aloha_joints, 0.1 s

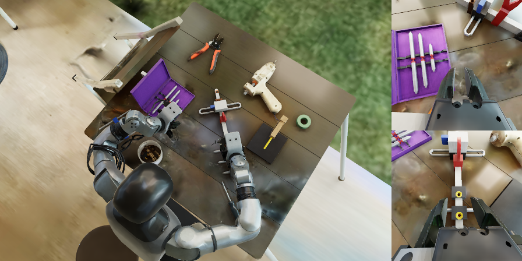R joints -81 -51 70 9 77 34 7, 369 -46 37, 46 52 -72, 74 -67 -2, 43. L joints -39 52 -6 -13 -98 71 46, 320 160 36, 60 -18 -78, -23 -97 4, 18. Camera 51 -151 1237, 23 19 -96, 61 -79 -1
[-0.689, 0.916, -0.109, -0.235, -1.709, 1.240, 0.803, 0.22, -1.420, -0.896, 1.217, 0.160, 1.349, 0.595, 0.127, 0.53]

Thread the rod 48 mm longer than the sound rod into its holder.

[-0.615, 0.977, -0.041, -0.236, -1.677, 1.216, 0.803, 0.21, -1.427, -0.899, 1.215, 0.160, 1.345, 0.592, 0.136, 0.54]
